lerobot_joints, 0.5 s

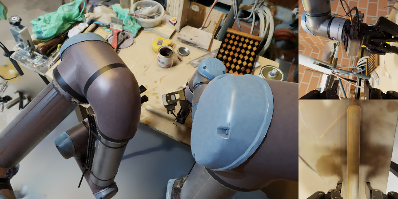R joints 79 -90 143 -144 -81 -74, 372 -198 22, 6 16 -99, -90 44 2, 43. L joints 31 -33 136 -290 -86 -98, 397 -61 147, 58 -81 11, -6 -18 -98, 47. Camera -117 -13 861, 57 -8 -82, -5 -100 6
{"right_j1.pos": 78.7, "right_j2.pos": -90.0, "right_j3.pos": 142.9, "right_j4.pos": -144.0, "right_j5.pos": -80.5, "right_j6.pos": -74.3, "right_grip.pos": 49, "left_j1.pos": 30.7, "left_j2.pos": -32.8, "left_j3.pos": 136.4, "left_j4.pos": -290.0, "left_j5.pos": -86.0, "left_j6.pos": -97.6, "left_grip.pos": 54}

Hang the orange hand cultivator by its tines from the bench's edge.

{"right_j1.pos": 78.9, "right_j2.pos": -89.0, "right_j3.pos": 143.2, "right_j4.pos": -145.3, "right_j5.pos": -80.5, "right_j6.pos": -74.1, "right_grip.pos": 4, "left_j1.pos": 30.7, "left_j2.pos": -32.8, "left_j3.pos": 136.4, "left_j4.pos": -290.0, "left_j5.pos": -86.0, "left_j6.pos": -97.6, "left_grip.pos": 54}
